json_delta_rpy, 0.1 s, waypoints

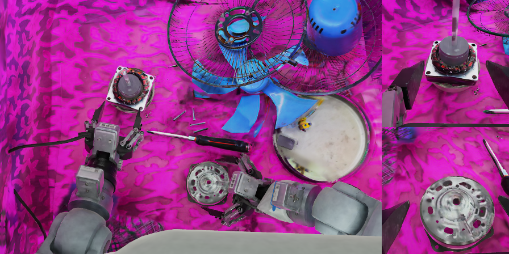R 211 0 48, 20 76 -62, 97 -25 0, 100. L 353 181 105, 87 -13 -47, -15 -99 0, 70. Camera 110 33 1202, 19 1 -98, 4 -100 0

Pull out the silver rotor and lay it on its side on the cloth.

{"right": {"position": {"x": 6.9, "y": 2.3, "z": 32.0}, "rotation": {"roll": 0.3, "pitch": -0.1, "yaw": -0.7}, "grip": 1.00}, "left": {"position": {"x": 0.0, "y": -1.3, "z": 0.4}, "rotation": {"roll": -0.1, "pitch": 0.0, "yaw": 0.1}}}
